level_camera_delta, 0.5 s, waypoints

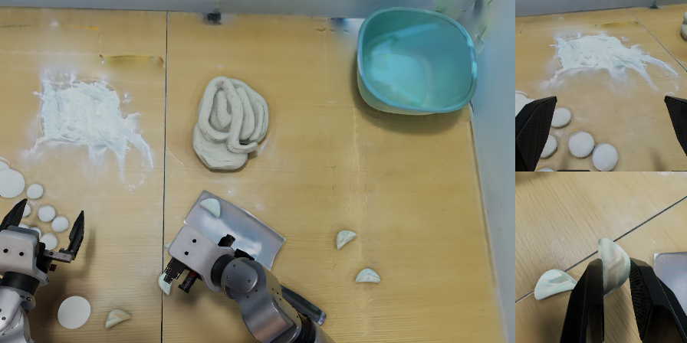R -9 789 68, -60 72 36, 51 0 86, 16. L -203 760 121, 19 32 93, 98 -1 -19, 82. Camera 839, 14 96 25, 99 -15 0

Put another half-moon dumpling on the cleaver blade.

R564496531502513504498 L500500500
